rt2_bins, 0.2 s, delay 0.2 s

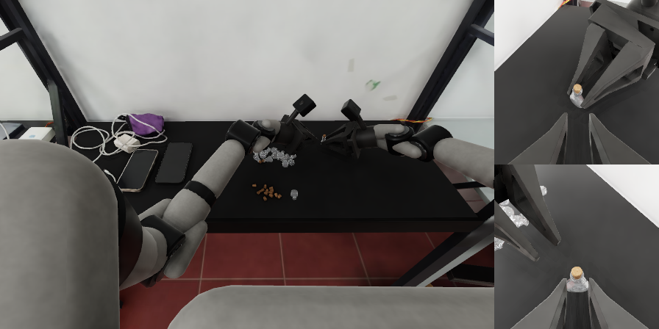R 611 -164 34, 41 77 -49, 89 -46 2, 18. L 600 -117 55, 30 -86 -41, -94 -34 2, 19. Base. Camera 64 62 499, 70 1 -72, 1 -100 0

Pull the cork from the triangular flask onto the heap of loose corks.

0 129 127 128 132 126 127 220 129 124 127 128 128 128 204 128 128 128
